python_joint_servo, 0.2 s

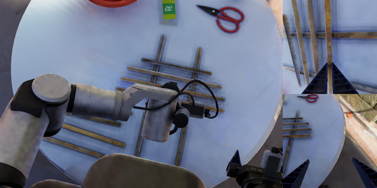R joints 42 -44 3 -145 -8 44 -57, 244 -315 131, 71 0 -71, 1 -100 0, 103. L joints -67 17 -82 -81 38 68 90, 370 -53 27, 32 -13 -94, -95 0 -32, 11. Camera 136 -15 1143, 21 5 -98, 21 -98 0
right.servo_j([0.739, -0.768, 0.057, -2.523, -0.148, 0.760, -0.993])
right.gripper.move(0.103)
left.servo_j([-1.167, 0.291, -1.427, -1.415, 0.662, 1.181, 1.564])
left.gripper.move(0.011)

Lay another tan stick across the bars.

left.servo_j([-1.165, 0.291, -1.431, -1.410, 0.661, 1.171, 1.572])
left.gripper.move(0.021)
